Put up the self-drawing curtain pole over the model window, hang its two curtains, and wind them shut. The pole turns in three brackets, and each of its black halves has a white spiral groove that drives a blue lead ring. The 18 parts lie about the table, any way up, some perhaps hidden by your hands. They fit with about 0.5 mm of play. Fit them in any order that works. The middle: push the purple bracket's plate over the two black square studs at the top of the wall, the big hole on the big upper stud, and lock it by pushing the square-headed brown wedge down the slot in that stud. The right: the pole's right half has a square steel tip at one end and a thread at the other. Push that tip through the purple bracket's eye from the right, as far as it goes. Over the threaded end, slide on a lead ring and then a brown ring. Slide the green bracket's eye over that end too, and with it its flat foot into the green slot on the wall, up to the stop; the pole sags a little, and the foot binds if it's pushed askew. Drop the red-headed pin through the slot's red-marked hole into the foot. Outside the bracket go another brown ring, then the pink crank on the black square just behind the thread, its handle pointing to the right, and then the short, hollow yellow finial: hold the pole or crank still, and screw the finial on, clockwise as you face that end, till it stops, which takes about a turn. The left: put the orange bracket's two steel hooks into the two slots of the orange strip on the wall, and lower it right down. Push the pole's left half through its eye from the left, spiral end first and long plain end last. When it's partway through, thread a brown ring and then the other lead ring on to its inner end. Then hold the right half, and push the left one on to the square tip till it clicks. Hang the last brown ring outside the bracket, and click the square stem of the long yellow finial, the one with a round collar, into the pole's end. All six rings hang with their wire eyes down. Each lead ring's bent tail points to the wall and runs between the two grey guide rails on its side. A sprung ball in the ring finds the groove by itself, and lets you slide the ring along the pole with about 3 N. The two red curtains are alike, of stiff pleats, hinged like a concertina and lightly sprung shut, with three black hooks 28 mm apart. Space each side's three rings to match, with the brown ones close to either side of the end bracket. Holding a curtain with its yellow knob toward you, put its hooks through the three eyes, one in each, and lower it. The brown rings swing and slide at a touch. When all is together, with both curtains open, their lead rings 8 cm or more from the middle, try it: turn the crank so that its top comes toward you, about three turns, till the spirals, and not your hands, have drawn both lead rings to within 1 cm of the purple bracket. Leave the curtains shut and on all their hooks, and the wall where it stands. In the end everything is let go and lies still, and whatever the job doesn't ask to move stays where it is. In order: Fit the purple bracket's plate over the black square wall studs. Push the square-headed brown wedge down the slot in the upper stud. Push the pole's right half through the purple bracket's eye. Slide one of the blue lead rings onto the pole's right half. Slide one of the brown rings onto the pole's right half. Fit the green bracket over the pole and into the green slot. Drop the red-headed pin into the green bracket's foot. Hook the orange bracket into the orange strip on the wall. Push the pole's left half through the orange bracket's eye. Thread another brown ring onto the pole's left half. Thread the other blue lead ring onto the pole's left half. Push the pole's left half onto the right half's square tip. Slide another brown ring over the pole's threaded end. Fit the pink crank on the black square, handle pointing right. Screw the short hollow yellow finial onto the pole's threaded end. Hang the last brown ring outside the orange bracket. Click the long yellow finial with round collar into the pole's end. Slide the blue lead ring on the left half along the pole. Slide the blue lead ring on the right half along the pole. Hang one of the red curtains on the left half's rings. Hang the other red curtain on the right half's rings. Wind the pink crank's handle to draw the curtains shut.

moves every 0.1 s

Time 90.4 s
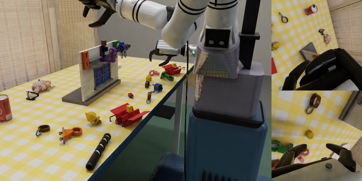C521 R526566534451583527413452493042e611515553 L464508432444573539454433558031e529473346

R523517506512503493500
R516513502507502495500
R516513503508502495500
R523517506513503493500
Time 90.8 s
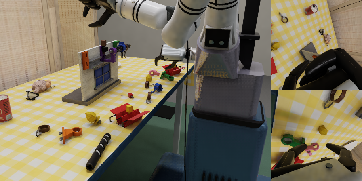C521 R534572536461582542408462489042e615516550 L464508432444573539454433558031e529473346

R517513502507502495500
R514510501506502496500
R517511504509502495500
R517512503508502495500
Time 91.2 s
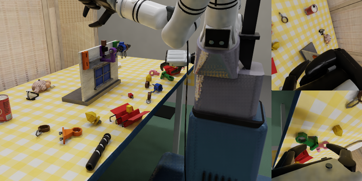C521 R541578538468579553405471487042e618518546 L464508432444573539454433558031e529473346

R509506502504501498500
R507505501503501498500
R508505502505501498500
R509506501504501498500
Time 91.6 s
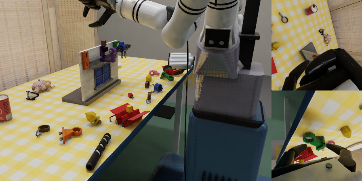C521 R545580539472576558404476486042e619519544 L464508432444573539454433558031e529473346

R507504501503501498500
R505503501503501498500
R505503501503501498500
R506504501502501498500
